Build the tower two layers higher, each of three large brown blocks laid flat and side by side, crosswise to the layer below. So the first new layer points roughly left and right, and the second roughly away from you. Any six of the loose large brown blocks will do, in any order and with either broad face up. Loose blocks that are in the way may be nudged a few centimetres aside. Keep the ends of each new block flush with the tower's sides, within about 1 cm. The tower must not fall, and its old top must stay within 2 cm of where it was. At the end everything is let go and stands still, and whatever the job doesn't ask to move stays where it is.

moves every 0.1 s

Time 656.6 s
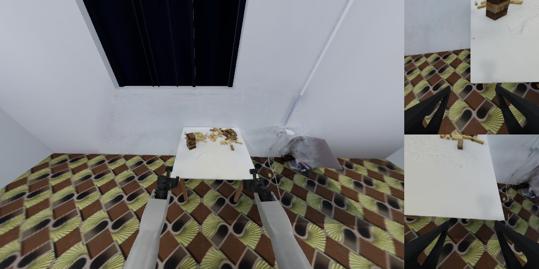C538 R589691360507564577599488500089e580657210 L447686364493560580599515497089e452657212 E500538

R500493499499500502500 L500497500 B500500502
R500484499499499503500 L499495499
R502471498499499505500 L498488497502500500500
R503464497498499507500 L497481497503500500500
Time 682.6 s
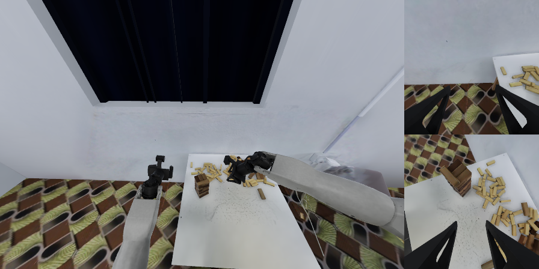C537 R538645340452585523542499591055e649595260 L439646359493546589599515500089e444655208 E500538

R609549490497555498500e540502417
R616552488496559497500e538496419
R623555487496564497500e536491423
R628556486496564497500e532486429
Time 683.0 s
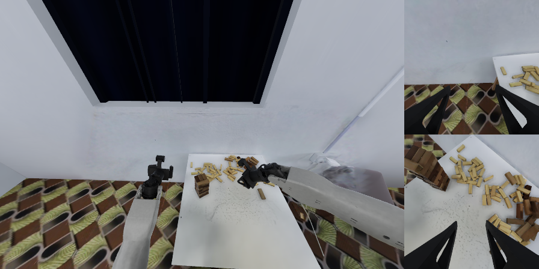C537 R557653341462583540574501567055e656596245 L439646359493546589599515500089e444655208 E500538

R630558484495564496500e529484436
R620556483494559496500e522486447
R606553482494552496500e516490458
R580545482495541497500e509496471
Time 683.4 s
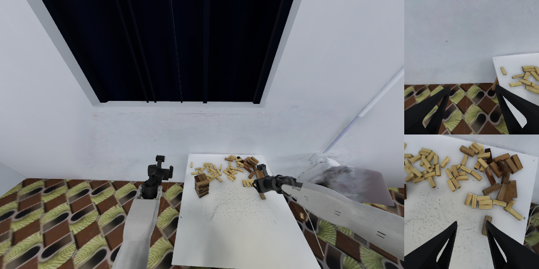C537 R586666339488585552598502520055e661594232 L439646359493546589599515500089e444655208 E500538

R554536485496529497500e503501482
R520524489497510499500
R502512498
R498507502
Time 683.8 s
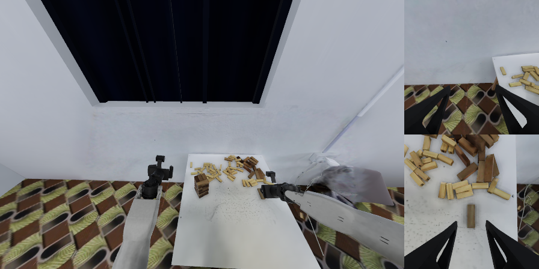C537 R596675336498587550600501503055e662594228 L439646359493546589599515500089e444655208 E500538

R500509501
R500509501
R498510500
R498511499
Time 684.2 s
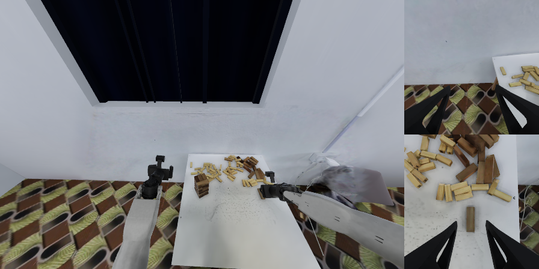C537 R596678337498586551600501503055e661596229 L439646359493546589599515500089e444655208 E500538

R498511498
R499511498
R499511499
R499507499
